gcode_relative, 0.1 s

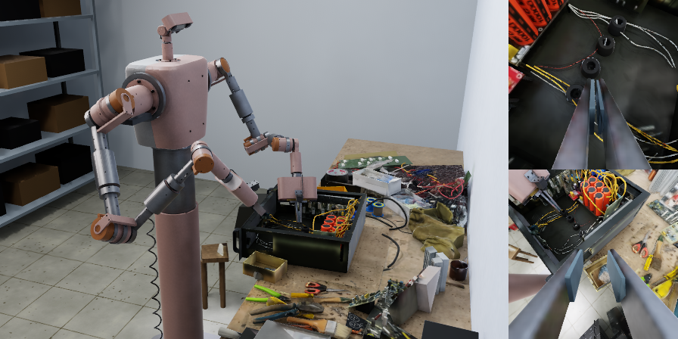R 453 -294 211, 44 47 -77, 73 -68 0, 27. L 510 -5 54, 22 -54 -81, -92 -40 1, 2. Camera 941 -1678 879, -32 88 -34, 94 34 0

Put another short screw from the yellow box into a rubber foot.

T1 G91 G1 X0.0 Y0.0 Z0.0 A0.0 B0.0 C0.0 S26.4
T2 G91 G1 X3.5 Y-4.6 Z-1.4 A0.0 B0.0 C0.0 S0.0
